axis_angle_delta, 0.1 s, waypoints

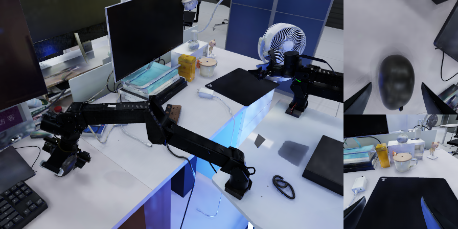R 242 -300 133, 97 0 -22, -2 -100 -9, 88. L 521 609 34, 35 16 -92, 85 37 38, 76. Camera -193 900 742, 50 -63 -59, -78 -63 1

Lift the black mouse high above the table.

left position: 0.4 0.5 -1.2; rotation: 0.53 0.24 0.81 1.0; gripper: 7.6
